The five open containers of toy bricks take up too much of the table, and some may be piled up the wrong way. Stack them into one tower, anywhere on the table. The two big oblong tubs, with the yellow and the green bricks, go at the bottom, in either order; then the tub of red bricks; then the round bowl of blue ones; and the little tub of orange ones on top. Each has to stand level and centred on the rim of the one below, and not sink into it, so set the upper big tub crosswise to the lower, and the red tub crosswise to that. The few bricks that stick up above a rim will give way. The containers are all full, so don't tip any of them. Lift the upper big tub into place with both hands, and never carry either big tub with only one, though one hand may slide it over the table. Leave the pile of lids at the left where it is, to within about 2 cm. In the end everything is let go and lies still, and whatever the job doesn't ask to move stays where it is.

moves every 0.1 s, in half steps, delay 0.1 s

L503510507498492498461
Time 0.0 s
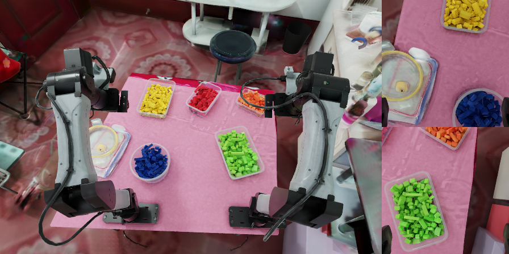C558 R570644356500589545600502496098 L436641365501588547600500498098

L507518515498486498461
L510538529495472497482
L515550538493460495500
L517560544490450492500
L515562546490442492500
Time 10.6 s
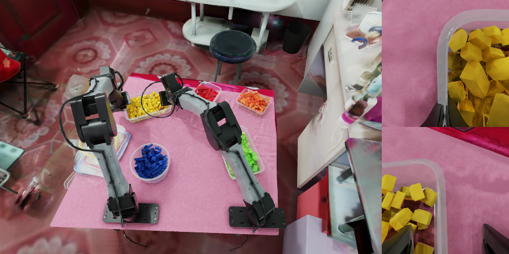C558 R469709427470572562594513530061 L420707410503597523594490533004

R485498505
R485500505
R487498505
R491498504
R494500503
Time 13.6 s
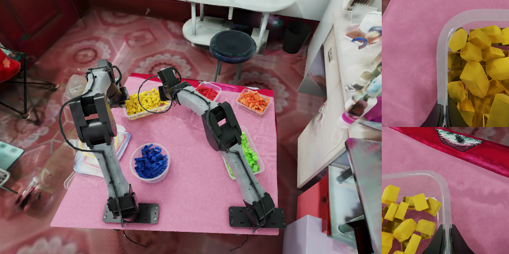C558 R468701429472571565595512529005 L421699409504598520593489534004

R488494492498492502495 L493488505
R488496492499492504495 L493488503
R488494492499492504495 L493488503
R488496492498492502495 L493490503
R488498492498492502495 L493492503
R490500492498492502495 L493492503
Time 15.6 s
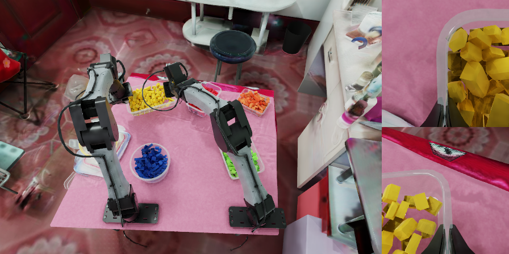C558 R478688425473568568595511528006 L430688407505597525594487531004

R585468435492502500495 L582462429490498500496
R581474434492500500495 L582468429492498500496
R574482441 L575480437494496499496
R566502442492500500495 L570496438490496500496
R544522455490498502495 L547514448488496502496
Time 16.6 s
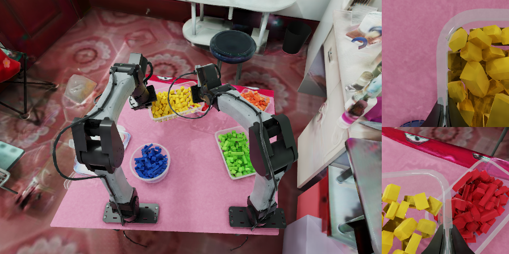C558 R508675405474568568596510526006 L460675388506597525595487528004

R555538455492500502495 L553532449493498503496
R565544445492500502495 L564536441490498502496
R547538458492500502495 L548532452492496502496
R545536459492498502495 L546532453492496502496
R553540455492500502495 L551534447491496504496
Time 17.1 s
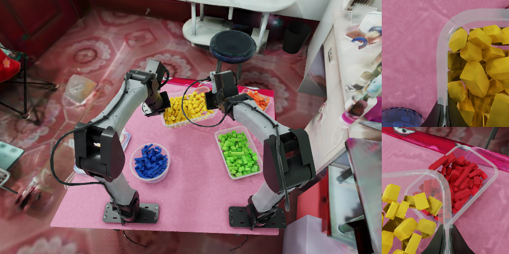C558 R519676398475568569596510525006 L470676382507597525595486527004

R563542445492500502495 L562536441491496504496
R547536458492498502495 L546532453493496503496
R545536459492498502495 L544532451493494503496
R551538456492500502495 L547532446493494503496
R561542446492498502495 L558534440491496504496
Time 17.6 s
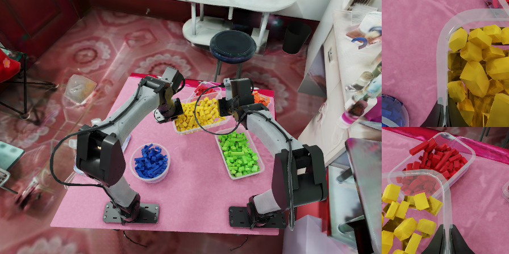C558 R532678390476568569597510523006 L484678374508597524596486526004

R545538457492498502495 L542532451493494503496
R543540457490498502495 L541534449493494503496
R550542454490500502495 L547536446491494506496
R559544446488498502495 L556536440491496506496
R545542457488498502495 L542534453493494505496
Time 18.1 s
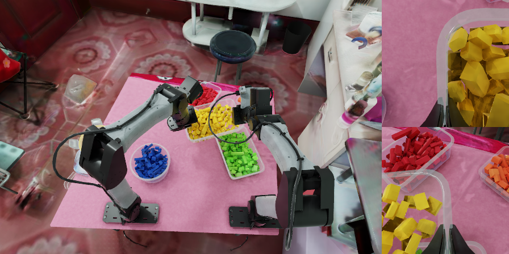C558 R545678381477567570597509523006 L496678365509597524596485525004

R545546459488500502495 L542536455493494507496
R555550455489502504495 L550538452491498508496
R567550444488502502495 L561540448491498508496
R551544460488502502495 L546536463493498507496
R547538467491502504495 L543530467496498509496
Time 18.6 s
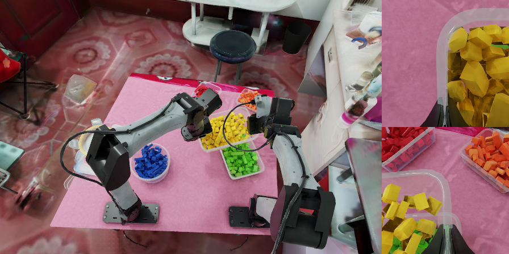C558 R557680372477568569597509523006 L508681356510597522595484526004

R543536467493502503495 L541528468498498509496
R544538465491502504495 L539528468496498509496
R535538469491500504495 L531528472496496509496
R528536476491500504495 L526526477496498509496
R517536481491500506495 L515526481496498511496
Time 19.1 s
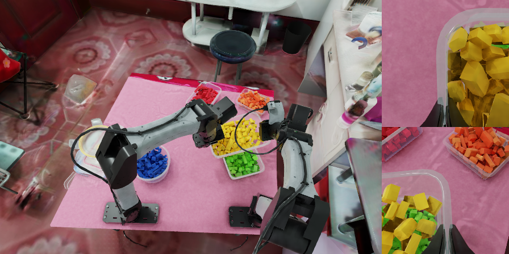C558 R566681367478568570597508522006 L517681352511597522595484525004

R513536483491500506495 L511524484498498511496
R511536484491502506495 L509524484498498511496
R511538484489502506495 L509524484498500511496
R511538482489502506495 L508524486498500511496
R513538481489502506495 L508524486498500511496
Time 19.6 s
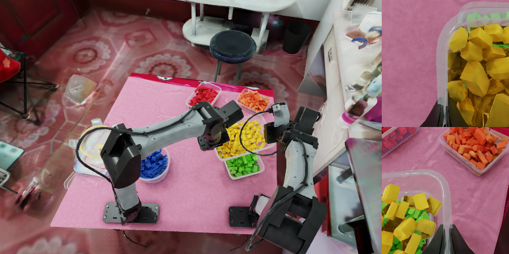C558 R570681365478568570597507523006 L521682349511597522595484526004

R511538484489502506495 L508524486498500511496
R506536487489502506495 L502524489498500511496
R500536490489502506495 L498522492498500511496
R498536492489504508495 L495522495498500511496
R498536492487504509495 L495522497498500511496
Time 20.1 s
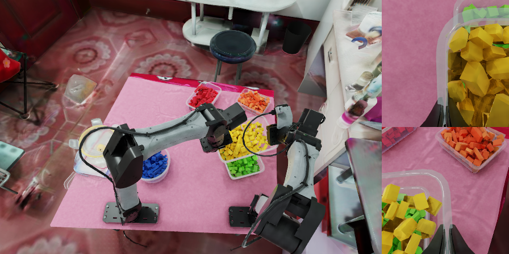C558 R571681364478567570597507523005 L522682348511597521595484526004

R498538492487504509495 L495524497498500511496
R498536492487504507495 L495524497498500511496
R499534494489504506495 L495522497500500510496
R499526496491504506495 L494518499502500508496
R500516498493504505496 L494512503503500507496
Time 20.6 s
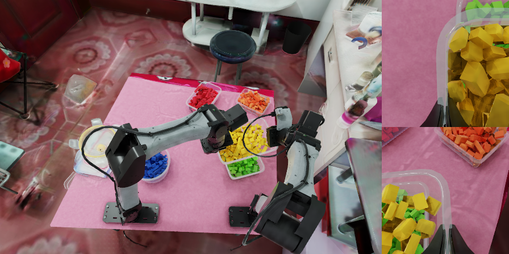C558 R571684363478569568597509522005 L523684347509598519595486526004

R500510498495504505496 L493508505503500506496
R500506498497504505496 L493506505503500506496
L493504505505500505496
L495502505
L493502505
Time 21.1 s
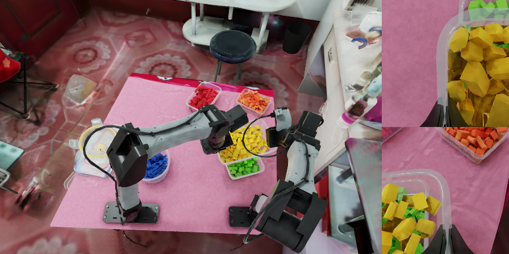C558 R571685363477570568597510522005 L522685347508598519596487526004

L493502505
L494504503
L496502501
L498504500
L498504500
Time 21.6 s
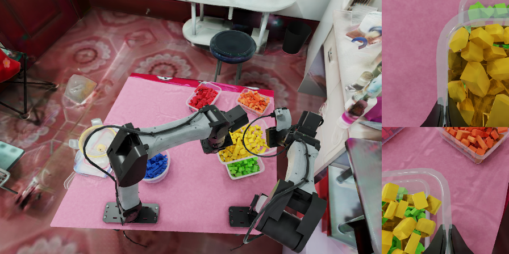C558 R571685363477570568597511522005 L522684348507598521596488525004

L498504498
L498504498
L498504498
L498504498
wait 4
R502518502 L500520498
R502532502 L500534498
R500534500 L497532496
R500532500 L497528496
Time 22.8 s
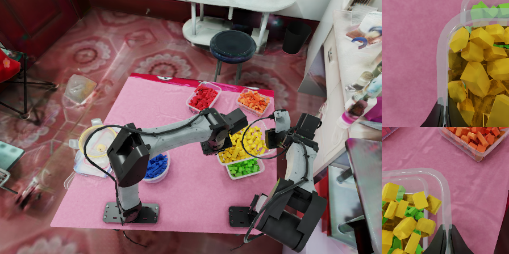C558 R571690363477570568597511522005 L522689348506597522596488525004

R502528502 L499524496
R502528502498500500496 L499524496
R502526502 L502520498
R504524501 L502518498
R504518501 L502512498
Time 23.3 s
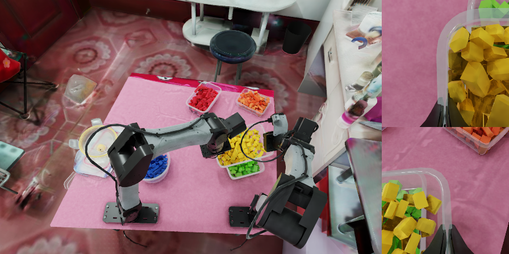C558 R571694363476570568597511522005 L522693348506597522596488525004

R504516501 L502512498
R502518502 L502514498
R502518502 L502514498
R502514502 L502510498
R504508501 L502504498
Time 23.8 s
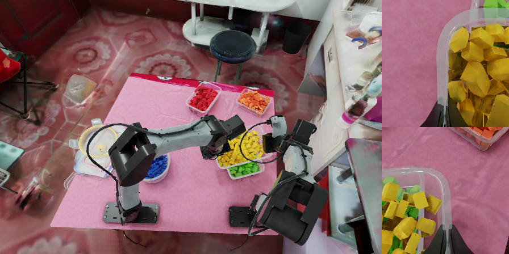C558 R571696363476570568597511522005 L521696348506597522596489525004

R504506501 L502502498
R504506501 L502502498
R504506501 L502502498
R504506501 L502502498
R504506501 L502502498
R504504501 L502502498
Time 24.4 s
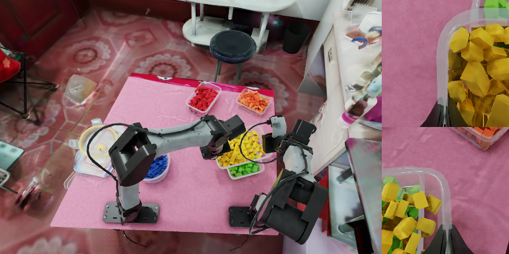C558 R571697363476570567597512523005 L521696348506597522596489525004

R504504499 L502502498
R504504499 L502502498
R504504499 L501502496
L502502498
L502502498
L501502496
L501502496
R502502500500500498540 L502500498498502498540
R502500500500500498540 L502498498498502498540
R503474495502498498532 L494478491498504502533
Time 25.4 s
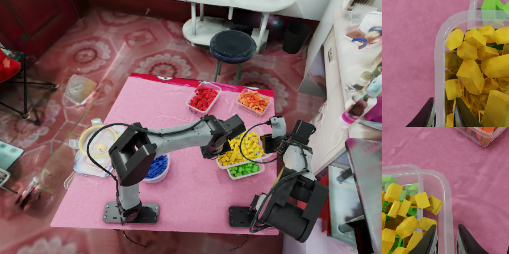C558 R571699362476571566597513521043 L522696349507597522595487527042

R507448493506496497509 L491458487498504502509
R502412502505504495500 L477426486505506503500
R497378519509508492500 L469390490512510498500
R485390548510514490509 L452394495517512493509
R466422568506520491509 L439416499521516492509
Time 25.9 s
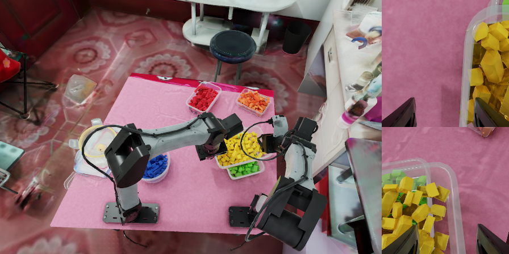C558 R569690361478574563597515517056 L516688345505598521596490527055

R456458569497526494500 L416450498518516501500
R478468553497526496500 L428478495514516510500
R482470556498530498500 L430486497514516510500
R476470566500530498500 L422488497516518507500
R460470577500530498500 L408488497516518507500
